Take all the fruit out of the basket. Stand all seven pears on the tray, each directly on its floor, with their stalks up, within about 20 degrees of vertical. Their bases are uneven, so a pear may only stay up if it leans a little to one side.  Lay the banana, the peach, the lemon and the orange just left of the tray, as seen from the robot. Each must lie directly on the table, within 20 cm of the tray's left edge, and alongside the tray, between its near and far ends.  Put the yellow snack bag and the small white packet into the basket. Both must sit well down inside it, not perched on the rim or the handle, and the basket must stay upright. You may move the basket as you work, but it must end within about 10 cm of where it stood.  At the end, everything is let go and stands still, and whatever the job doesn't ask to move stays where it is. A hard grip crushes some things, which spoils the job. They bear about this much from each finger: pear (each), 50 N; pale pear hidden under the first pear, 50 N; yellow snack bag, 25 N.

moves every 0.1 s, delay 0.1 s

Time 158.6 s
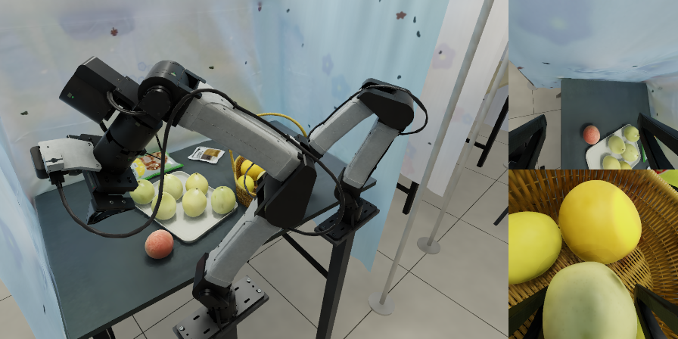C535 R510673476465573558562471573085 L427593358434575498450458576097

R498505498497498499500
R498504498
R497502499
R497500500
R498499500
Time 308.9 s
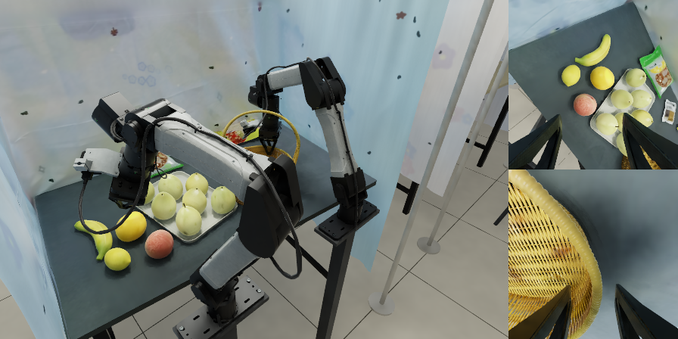C535 R513666510501599489522511597046 L429619392455584529497466594065

R490504507504500503500
R491504507504500503500
R491504506503500502500
R491503506503500502500
R490502507504500503500
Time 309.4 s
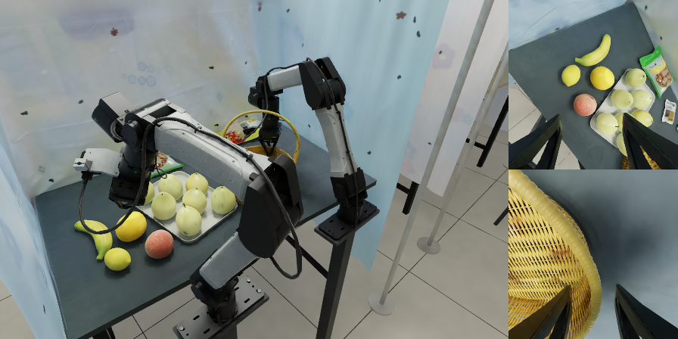C535 R513667510500599489522510597046 L429619392455584529497466594065

R492502507503500502500
R494502505
R496501502
R497501501
R497501500
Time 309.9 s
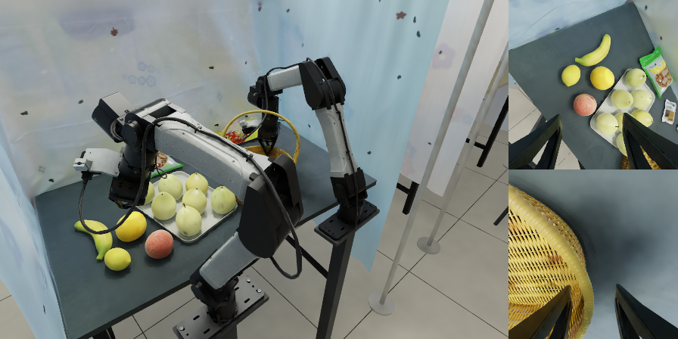C535 R512667512498600492521508597046 L429619392455584529497466594065

R498501500
hold
hold
hold
hold
R500501501500500500495
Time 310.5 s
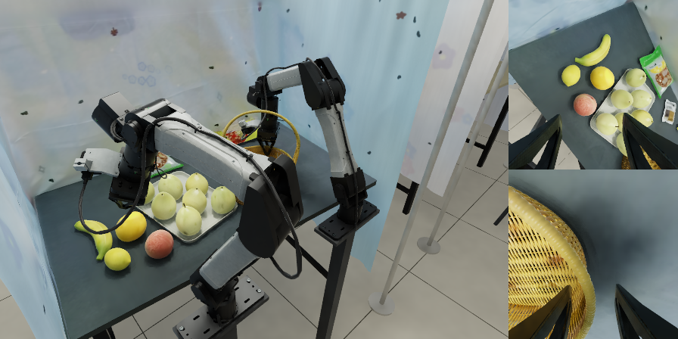C535 R511667512498600493521508597046 L429619392455584529497466594065

R500502500500500500495
R500502500500500500494
R500502500500500500494
R500502500500500500494
R501502499499500500494
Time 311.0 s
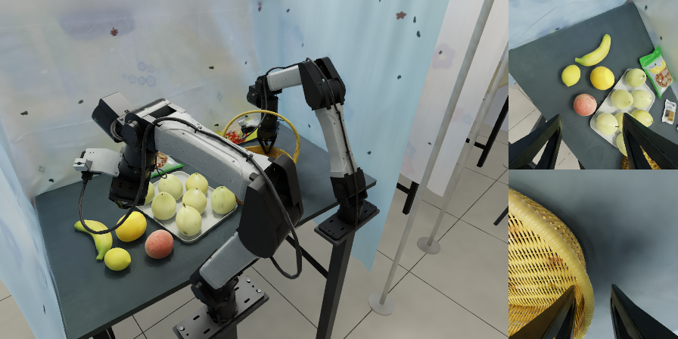C535 R511667512498600493521507597036 L429619392455584529497466594065

R501502499499500500494
R501502499499500500494
R501501499499500500494
R501501499500500500494
R501501499500500500494
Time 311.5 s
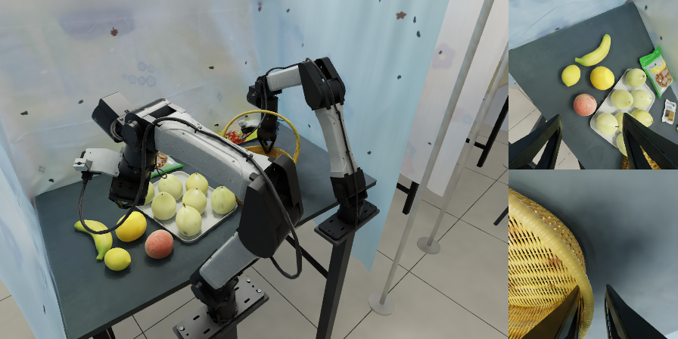C535 R511667512498600493521507597025 L429619392455584529497466594065

R501501499500500500494
R501501499499500500494
R501501498499500500494
R501501499499500499494
R501501498499500499494
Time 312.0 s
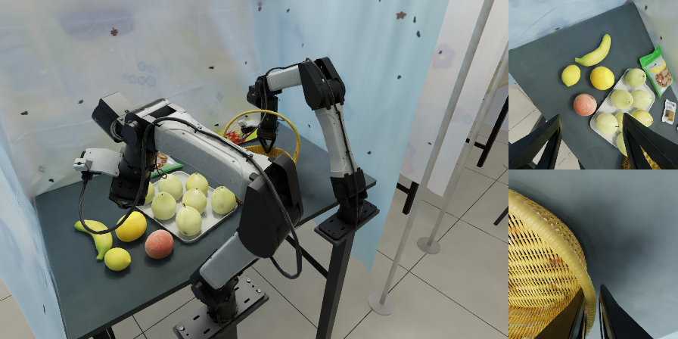C535 R511667513498600493521507597014 L429619392455584529497466594065

R501501499499500499495
R502501499500500499495
hold
hold
R501501499500499499507
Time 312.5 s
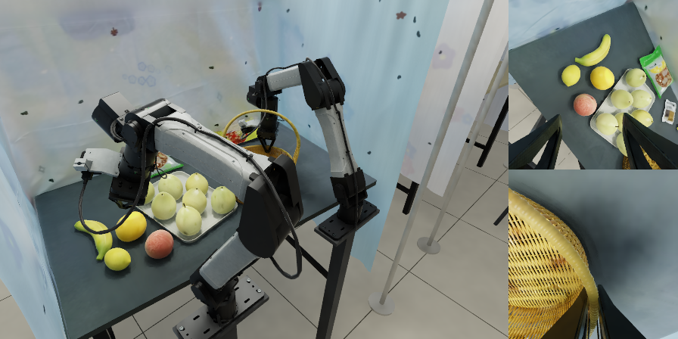C535 R511667512498600493522507597010 L429619392455584529497466594065

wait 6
R501500499
R502500499
R504501498
R505501497
R508501495
R511501493
R513501492
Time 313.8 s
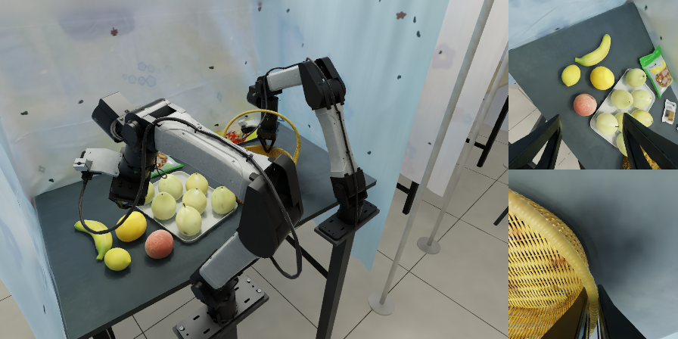C535 R511667512497600493522507597010 L429619392455584529497466594065

R514501491
R515501491
R516501491
R516501492
R517501493
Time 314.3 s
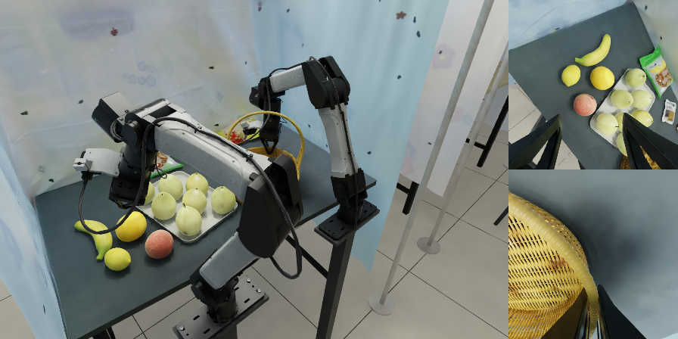C535 R513667510496600494520507598010 L429619392455584529497466594065

R516501494
R515501495
R513500496
R512500497
R512500497
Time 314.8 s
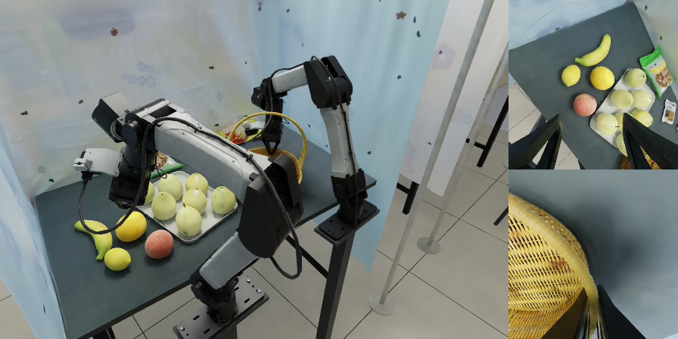C535 R514667509496600494520507598010 L429619392455584529497466594065

R512500497
R512500497
R512500497
R512500497
R512500497
R512500497498501498536
R512500497498501498536
R510498499499502499520
R505495501
R502495499
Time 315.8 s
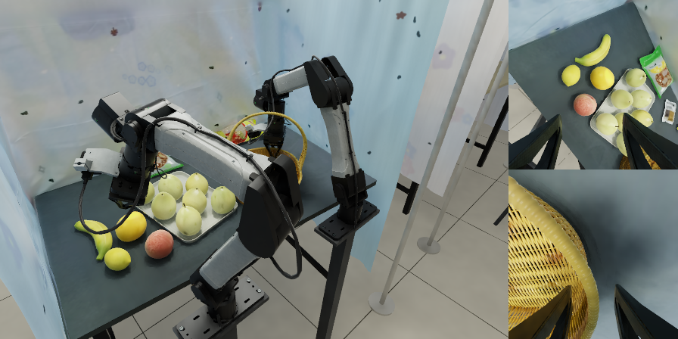C535 R517669508499600493520508598045 L429619392455584529497466594065

R500494499
R499495499
R499495500
R498495501
R498495501
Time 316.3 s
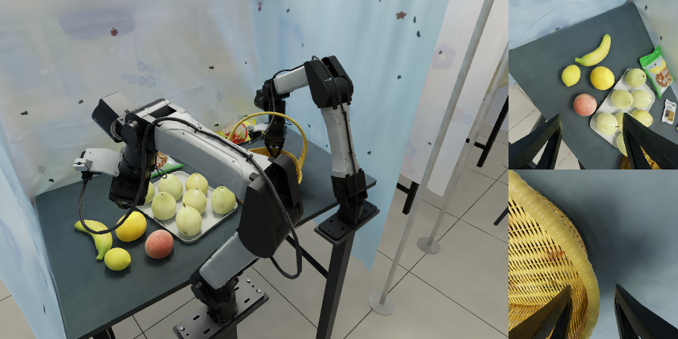C535 R518669508500600492521508598045 L429619392455584529497466594065

R498495501
R498495501
R498496501
R498497501
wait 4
R499500501500500501495
R499500501500500500495
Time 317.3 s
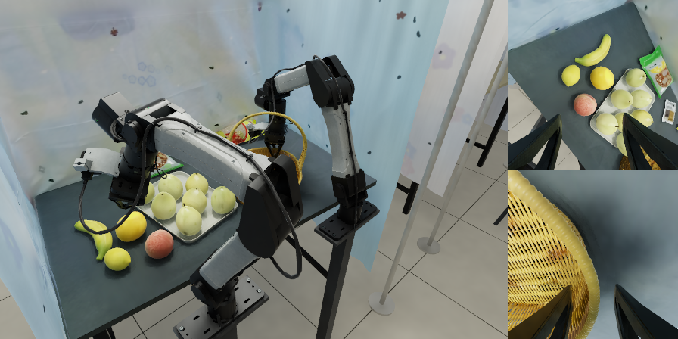C535 R518668508499600492521508597044 L429619392455584529497466594065

R499500501500500500494
R499500501500500500494
R499500501500500500494
R499500501500500500494
R499500501500500500494
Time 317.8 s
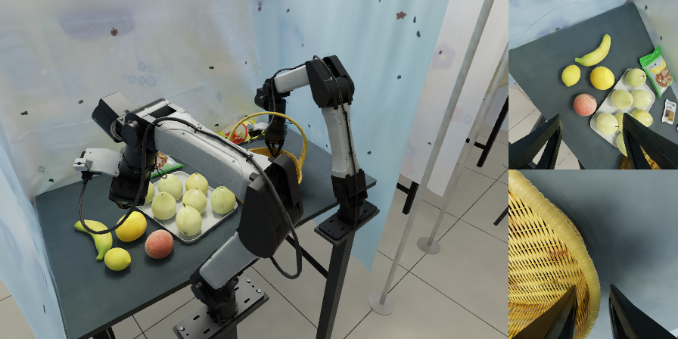C535 R517668508499600492521508597033 L429619392455584529497466594065

R499500501500500500494
R500501500500500500494
R500501500500500500494
R500502499500499500494
R500502499500499500494
